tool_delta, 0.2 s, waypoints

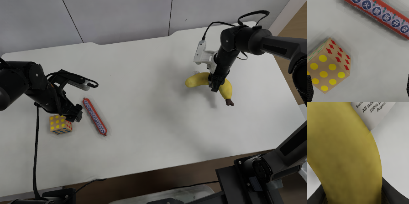R 222 627 353, 2 100 -3, 32 2 95, 36. L -279 580 211, 1 100 -3, 91 -2 -41, 88. Camera 711, 0 92 39, 100 0 0

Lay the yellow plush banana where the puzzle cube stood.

R492516542500501505464 L529523507499502430474
